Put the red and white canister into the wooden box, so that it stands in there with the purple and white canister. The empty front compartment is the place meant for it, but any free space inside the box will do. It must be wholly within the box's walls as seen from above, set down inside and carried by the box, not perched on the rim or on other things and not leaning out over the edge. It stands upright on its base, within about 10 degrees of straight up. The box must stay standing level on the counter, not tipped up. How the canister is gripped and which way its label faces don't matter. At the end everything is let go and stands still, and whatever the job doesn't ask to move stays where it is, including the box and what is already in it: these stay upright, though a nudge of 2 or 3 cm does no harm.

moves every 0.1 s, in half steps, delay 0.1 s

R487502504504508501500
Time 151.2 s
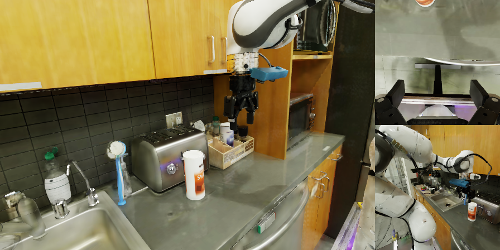C516 R540551397499600499574502567087e620466309

R472506507510516502500
R449514512518530503500
R432522515524538503500
R425528518526546503500
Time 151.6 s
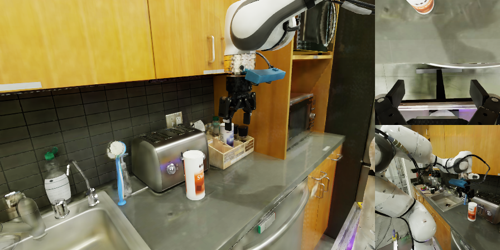C516 R535551398497600505579500561087e619466309

R427532520528548503500
R430534525528550501500
R431534527528550501500
R431536529530552502500
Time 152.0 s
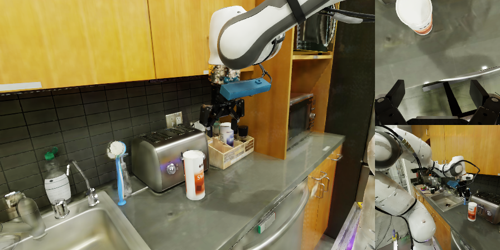C516 R523556399497598518591495541087e612464309

R429536529530552504500
R429536531530550504500
R426536532528550503500
R424536534527550505500
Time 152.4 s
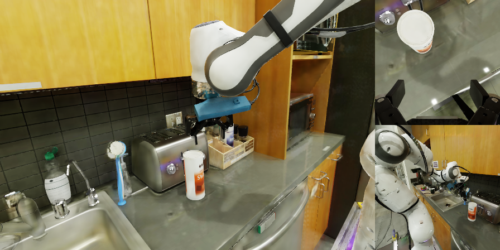C516 R513562401502594534598492516087e603463311

R420538535527550505500
R439526529517536505500
R443526530515532507500
R451524531515532507500
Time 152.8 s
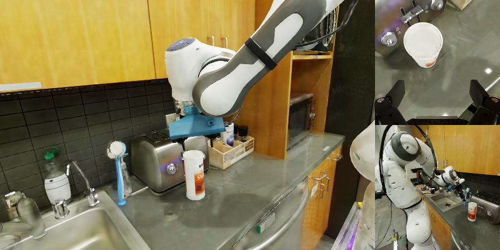C516 R505567403509589544600492495087e593462317

R453524532517532505500
R463518523512524502500
R473516523508522502500
R483512525508520500500
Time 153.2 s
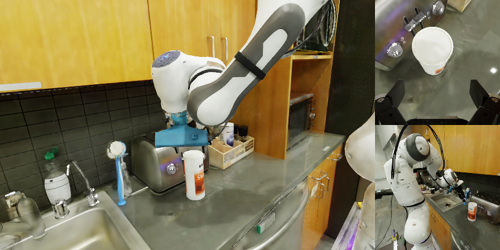C516 R498571406512586550598497481087e586462326

R487512526508520500500
R490512522508518500500
R490510520508516500500
R490510520508516500500
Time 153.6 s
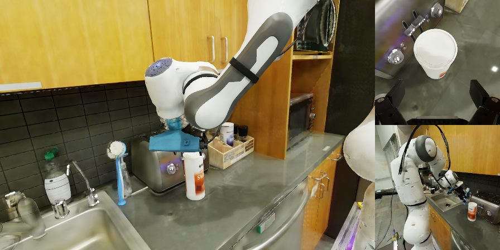C516 R497574408515584552596499473087e584462333

R492508521508516500500
R493506517506514499500
R493502515502510498500
R496498511502506498500
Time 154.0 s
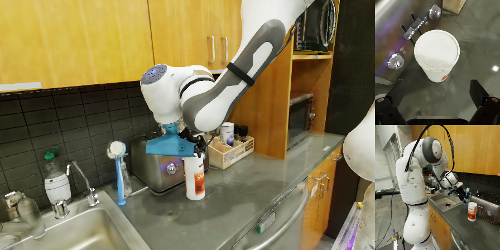C516 R496576410517583553595501468087e582463338

R498494510
R500492510
R502492509
R500494508
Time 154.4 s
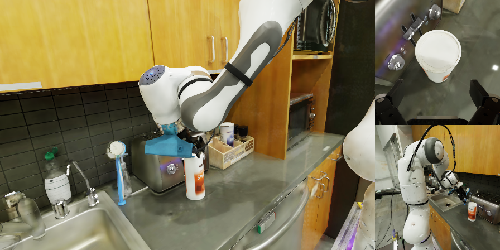C516 R495576411518583553594501467087e581463340

R499496504
hold
hold
hold
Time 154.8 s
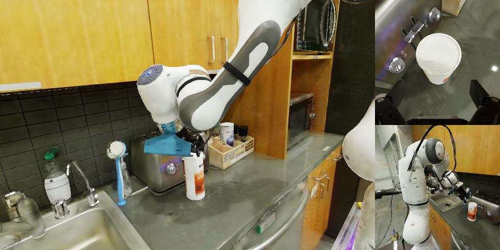C516 R495575411519582554594500466087e581463340

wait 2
R508518520
R515534538
R519548549
R519556549
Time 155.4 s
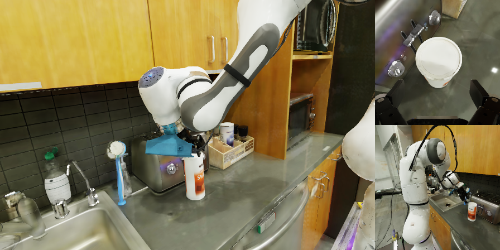C516 R496577414520581555594500466087e581463343

R512552541
R503538525495498503500
R496530520497498506500
R495524517497498506500
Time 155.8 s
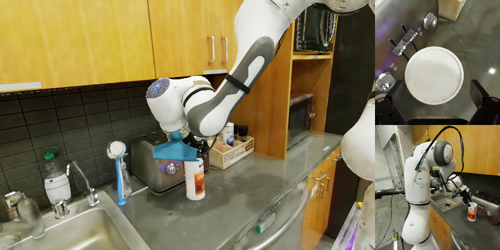C516 R500583420522581554594498465087e580465349

R495522517497498506500
R497520516497496506500
R497520516497496506500
R497520514497496506500
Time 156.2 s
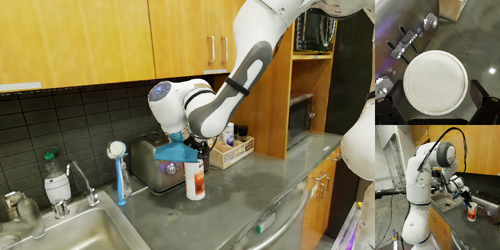C516 R501585423522581554594498465087e580466353

R497520514
R496518511
R495514507
R493512503
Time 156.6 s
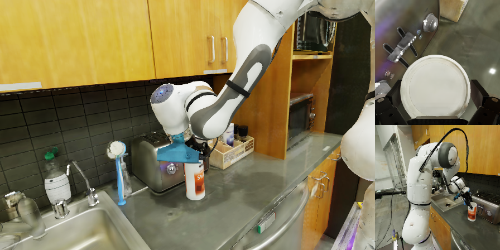C516 R501587425522581554594498465087e580467355

R492508500
R492508500
R492506500
R492506500
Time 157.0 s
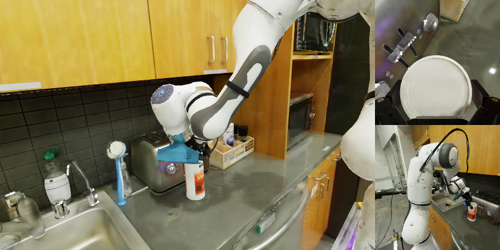C516 R501588425522581554594498465087e580467355

R496506499
R498506498
R501504496
R501502494
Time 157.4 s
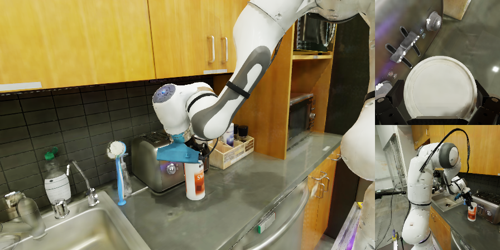C516 R500588426519582553594500465087e580467356

R501500494
R503498496
R502498498
R504496501
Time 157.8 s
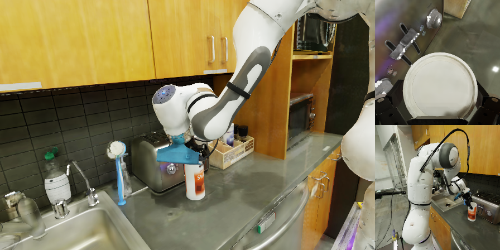C516 R500589425519583553594500466087e579467356

R504496501
R504496501
R502496500
R502496500
R502496500
R502496500
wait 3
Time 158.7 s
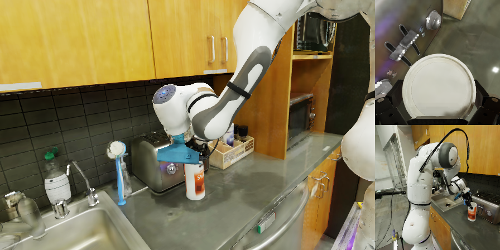C516 R500588425519582554594500466087e580467355

hold
hold
R500500500500500500460
R500500500500500500460
R500498500500500500460
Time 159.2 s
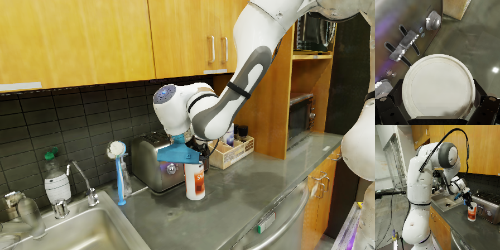C516 R500588425519582554594500466085e580467355

R500498500500500500460
R502474500500500500460
R506452503500500500460
R527416518
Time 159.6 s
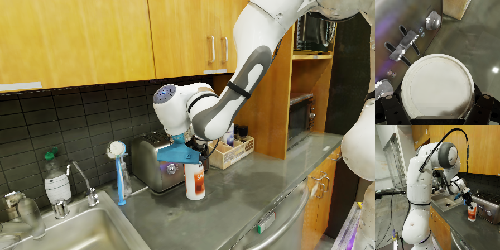C516 R501588425519582553594500466077e580466354

R546382536
R574372559
R594374573506500499490
R598400572506500499490
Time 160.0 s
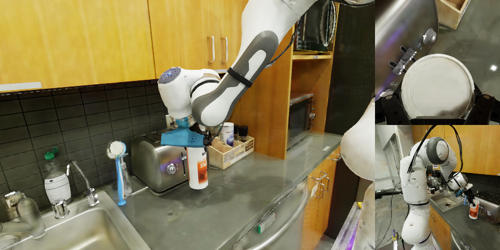C516 R506576430519584552594500466077e583463344

R591424565
R582442559
R555462539
R553468541504490501490
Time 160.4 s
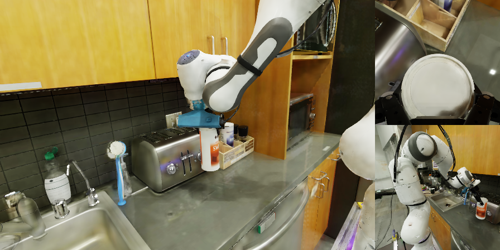C516 R518566439519582553594500465077e587461334

R554470545508482502490
R567466554509478504490
R557470542508484502490
R560470548510482500490
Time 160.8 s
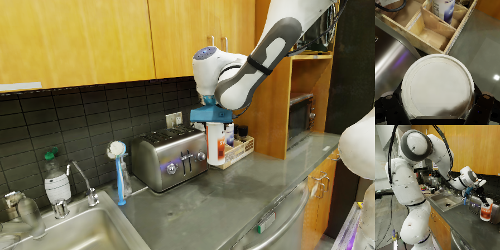C516 R525563446514582556596503472077e589461331

R557470552510478500490
R563470563512474502490
R553476553510480500490
R551480561510480500490
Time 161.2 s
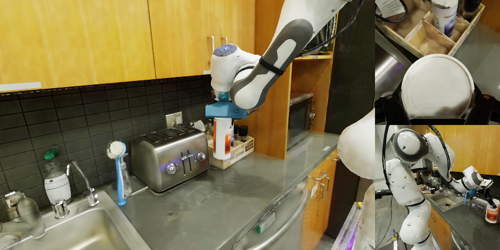C516 R535560454505580560598506483077e592461329

R544482568512478500490
R545482580514474503490
R534488568510480500490
R521496578508478502490
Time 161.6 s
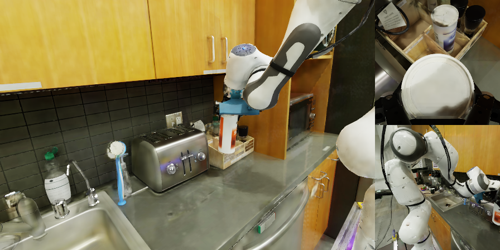C516 R541558461498577564599508492077e593461330

R505500589508474502490
R496498601510472502490
R496498593508478502490
R485500587508482502490
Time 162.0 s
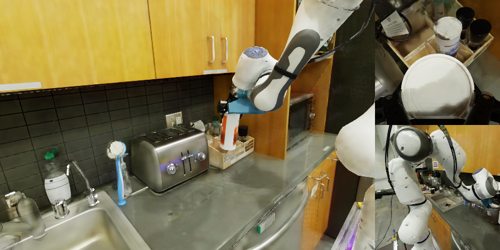C516 R545558470489574566599510505077e594461338

R473500576506484501490
R466496569506486501490
R467496563506488501490
R472494558506490503490
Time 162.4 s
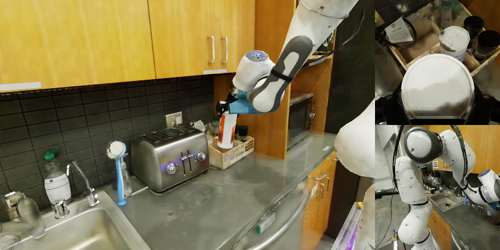C516 R543559478484573567599510512077e595462347

R476494552506490503490
R481494547506492501490
R483494546506492501490
R483494544506494501490
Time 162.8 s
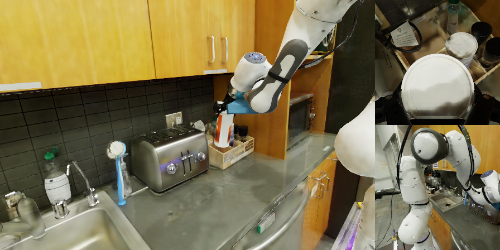C516 R540559481481572567598511517077e595463351

R483494544504494503490
R486494538
R488494532
R488492528
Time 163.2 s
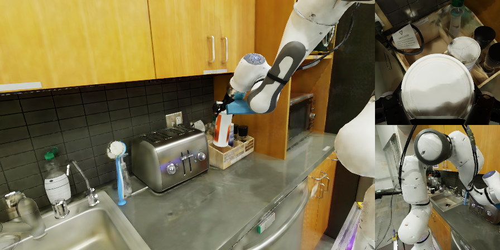C516 R540559484479571567598510519077e595464354

R489492524
R491492525
R489492524
R492494521
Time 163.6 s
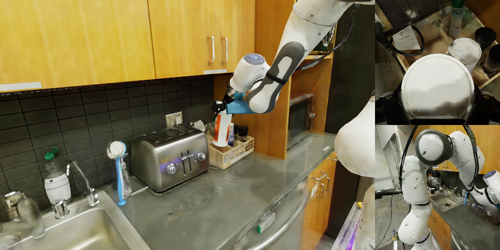C516 R539559485479571567597510520077e595464355

R495496515
R496500509
R500500502
hold
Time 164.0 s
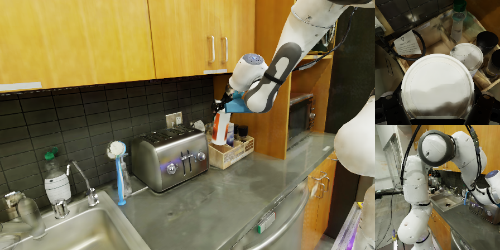C516 R538558488478570567597511520077e595465357

hold
R501498496
R501498496
R503498496
R503498496
R503498496
R503500496
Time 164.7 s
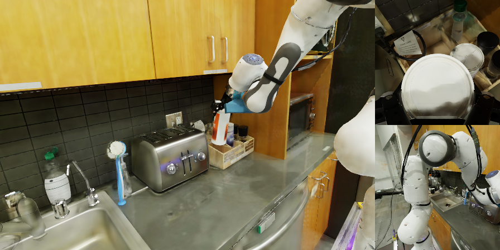C516 R538558488478570567597511520077e595465357

R503500496
R503500496
R503500496
R503500496
R503500496
R503500496
R503500496
R500510498498500498490
R498522502495500495490
R492546509492500490490
R485568515486500487490
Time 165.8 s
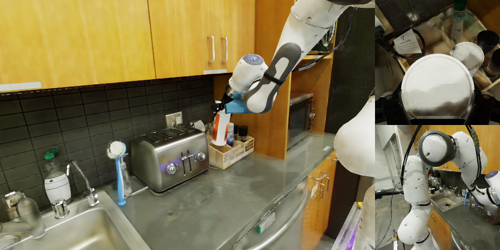C516 R538559487478571567597511520077e595465357

R477586524483500484490
R471594533483500484490
R473570533488500487490
R475564536488498487490
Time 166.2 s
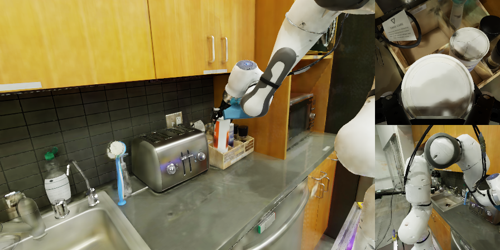C516 R537569487483577561598506519077e594467362

R479560537490500488490
R479558535490500488490
R480546529492500490490
R485542526496500491490
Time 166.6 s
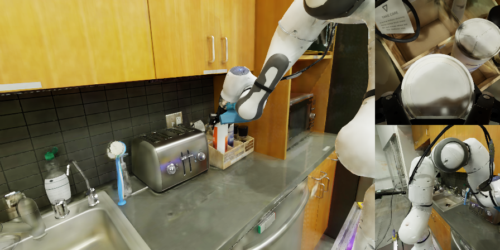C516 R535577489486580558598504519077e593470368

R490540522497500493490
R492538519497500493490
R493538517
R493536517
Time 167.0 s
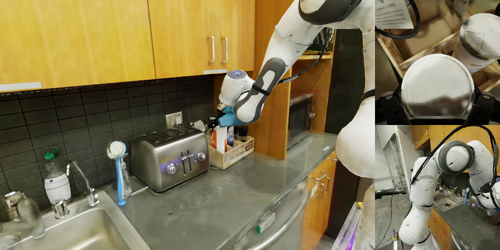C516 R534581490487582556598502520077e592472371

R491534517
R491534517
R489530514
R489524514
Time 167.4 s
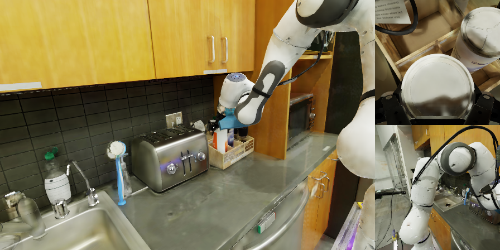C516 R535584490488582556598501521077e591473373

R489518514
R489514514
R489514514
R489514514
